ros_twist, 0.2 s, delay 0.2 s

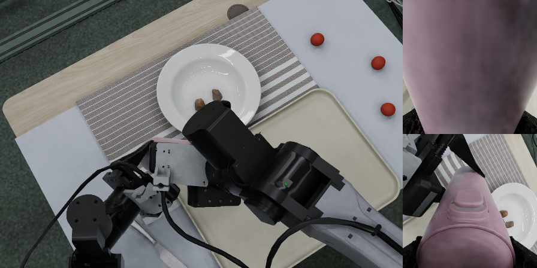R 319 -120 225, 52 17 -84, 76 -53 37, 65. L 388 -89 112, 42 -90 -16, -79 -27 -54, 64. Camera 116 -6 956, 30 -19 -93, -52 -85 0

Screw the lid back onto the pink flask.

right_twist: {linear: {x: 0.000, y: 0.000, z: 0.000}, angular: {x: 0.01, y: 0.03, z: 0.00}}
right_gripper: {position: 0.024}
left_twist: {linear: {x: 0.000, y: 0.000, z: -0.002}, angular: {x: 0.00, y: 0.00, z: 0.00}}
left_gripper: {position: 0.054}
